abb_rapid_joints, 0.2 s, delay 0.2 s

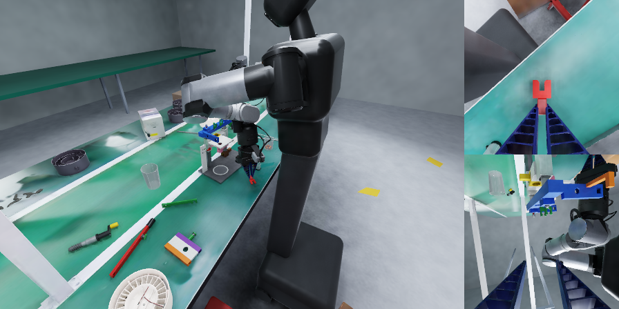R joints -49 -58 34 -72 -143 85 2, 366 -106 317, -18 93 -30, -98 -17 7, 41. L joints -78 34 -102 -120 -107 -73 21, 118 106 40, -26 22 -94, 64 77 0, 11. Camera -163 769 644, 41 -72 -56, -87 -50 0
T_ROB_R: MoveAbsJ [-48.5,-58.1,34.1,-71.8,-143.4,84.8,2.1], vmax, fine, tool0;
T_ROB_R: g_MoveTo 41.2;
T_ROB_L: MoveAbsJ [-77.9,34.0,-101.9,-120.2,-106.6,-72.9,20.9], vmax, fine, tool0;
T_ROB_L: g_MoveTo 11.3;

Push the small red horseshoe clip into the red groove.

T_ROB_R: MoveAbsJ [-50.0,-53.4,36.3,-75.1,-140.7,78.1,4.1], vmax, fine, tool0;
T_ROB_R: g_MoveTo 42.0;
T_ROB_L: MoveAbsJ [-81.5,38.5,-97.7,-125.7,-101.3,-74.8,18.7], vmax, fine, tool0;
T_ROB_L: g_MoveTo 0.0;
